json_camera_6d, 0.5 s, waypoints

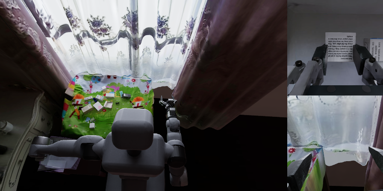R 199 1 1426, -7 -71 70, 100 -6 4, 88. L -758 482 1526, 3 17 98, 99 13 -5, 34. Camera 1621, 2 -50 -87
{"right": {"position": [0.199, 0.001, 1.426], "rotation": [-0.013, -0.698, -0.716, 0.998, -0.057, 0.038], "gripper": 0.088}, "left": {"position": [-0.758, 0.482, 1.526], "rotation": [0.137, -0.976, 0.167, 0.990, 0.130, -0.051], "gripper": 0.034}}

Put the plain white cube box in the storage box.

{"right": {"position": [0.199, 0.002, 1.426], "rotation": [-0.013, -0.698, -0.716, 0.998, -0.057, 0.038], "gripper": 0.088}, "left": {"position": [-0.758, 0.484, 1.527], "rotation": [0.137, -0.977, 0.166, 0.990, 0.131, -0.043], "gripper": 0.056}}
